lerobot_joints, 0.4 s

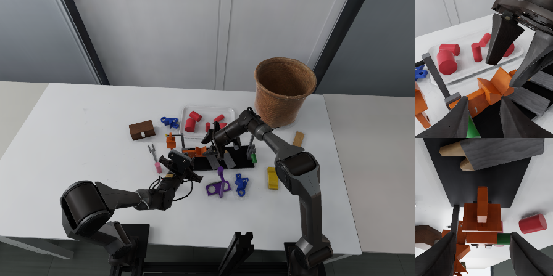R joints 30 124 -97 48 61 85, 373 47 103, -8 66 -75, -99 -14 -1, 52. L joints -51 84 -21 -42 -44 26, 303 107 137, 88 -30 -37, -38 -91 -15, 31. Camera -141 24 937, 56 2 -83, 6 -100 2
{"right_j1.pos": 30.1, "right_j2.pos": 124.4, "right_j3.pos": -97.1, "right_j4.pos": 48.3, "right_j5.pos": 60.6, "right_j6.pos": 85.3, "right_grip.pos": 52, "left_j1.pos": -51.2, "left_j2.pos": 84.4, "left_j3.pos": -21.2, "left_j4.pos": -42.4, "left_j5.pos": -44.1, "left_j6.pos": 26.1, "left_grip.pos": 31}

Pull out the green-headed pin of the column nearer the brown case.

{"right_j1.pos": 30.6, "right_j2.pos": 124.3, "right_j3.pos": -97.0, "right_j4.pos": 48.3, "right_j5.pos": 59.6, "right_j6.pos": 85.2, "right_grip.pos": 52, "left_j1.pos": -58.9, "left_j2.pos": 90.7, "left_j3.pos": -24.4, "left_j4.pos": -64.4, "left_j5.pos": -51.1, "left_j6.pos": 19.0, "left_grip.pos": 32}
